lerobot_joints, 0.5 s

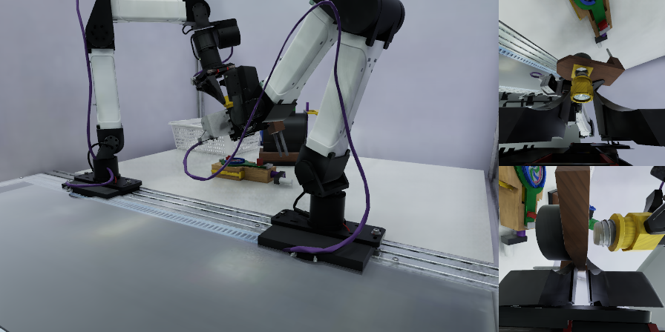R joints 74 73 23 35 45 -97, 221 -45 189, 87 46 -18, 1 35 94, 14. L joints -40 89 91 -77 15 -102, 198 39 238, 2 -35 -94, 87 -46 19, 44. Camera -598 -497 284, 83 50 -23, 51 -86 0
{"right_j1.pos": 74.4, "right_j2.pos": 73.1, "right_j3.pos": 22.5, "right_j4.pos": 35.2, "right_j5.pos": 45.4, "right_j6.pos": -97.2, "right_grip.pos": 16, "left_j1.pos": -40.4, "left_j2.pos": 89.2, "left_j3.pos": 90.5, "left_j4.pos": -77.2, "left_j5.pos": 14.9, "left_j6.pos": -101.7, "left_grip.pos": 51}

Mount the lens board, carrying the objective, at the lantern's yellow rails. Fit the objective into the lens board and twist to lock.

{"right_j1.pos": 74.4, "right_j2.pos": 73.1, "right_j3.pos": 22.7, "right_j4.pos": 35.2, "right_j5.pos": 45.5, "right_j6.pos": -97.2, "right_grip.pos": 0, "left_j1.pos": -40.2, "left_j2.pos": 88.1, "left_j3.pos": 86.8, "left_j4.pos": -73.6, "left_j5.pos": 16.1, "left_j6.pos": -101.3, "left_grip.pos": 0}
